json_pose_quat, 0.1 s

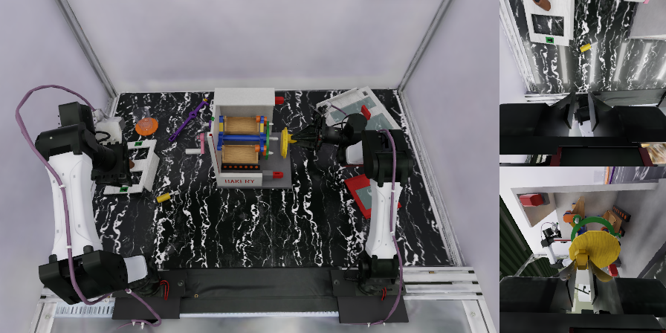R 424 -124 125, 17 98 2, -2 3 -100, 21. L 210 345 245, 36 -9 -93, 2 -99 11, 26. Camera -183 11 959, 52 1 -86, 0 -100 -1
{"right": {"position": [0.424, -0.124, 0.125], "rotation": [0.714, -0.695, 0.071, -0.053], "gripper": 0.021}, "left": {"position": [0.210, 0.345, 0.245], "rotation": [0.051, 0.982, 0.017, 0.181], "gripper": 0.026}}

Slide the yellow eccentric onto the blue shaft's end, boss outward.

{"right": {"position": [0.426, -0.123, 0.125], "rotation": [0.714, -0.694, 0.075, -0.056], "gripper": 0.000}, "left": {"rotation": [0.051, 0.982, 0.018, 0.181]}}
